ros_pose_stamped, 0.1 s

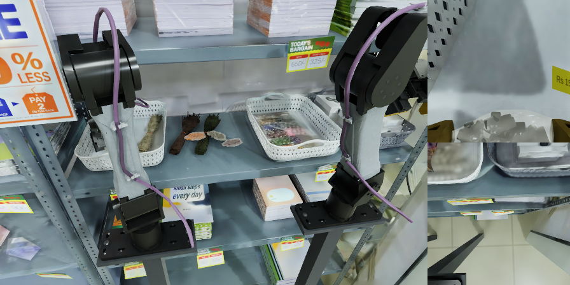R 106 -404 227, 47 -1 -88, -3 -100 -1, 93. L 354 355 49, 65 26 -71, 36 -93 -1, 55. Camera -348 139 521, 80 -13 -59, -16 -99 0
right_pose: {position: {x: 0.1059, y: -0.4045, z: 0.2273}, orientation: {x: 0.970, y: -0.014, z: 0.244, w: 0.000}}
right_gripper: {position: 0.0930}
left_pose: {position: {x: 0.3542, y: 0.3553, z: 0.0486}, orientation: {x: -0.911, y: -0.165, z: -0.370, w: 0.075}}
left_gripper: {position: 0.0551}

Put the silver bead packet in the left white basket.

right_pose: {position: {x: 0.1059, y: -0.4044, z: 0.2274}, orientation: {x: 0.970, y: -0.014, z: 0.244, w: 0.000}}
left_pose: {position: {x: 0.3598, y: 0.3536, z: 0.0356}, orientation: {x: -0.912, y: -0.156, z: -0.375, w: 0.062}}
left_gripper: {position: 0.0506}
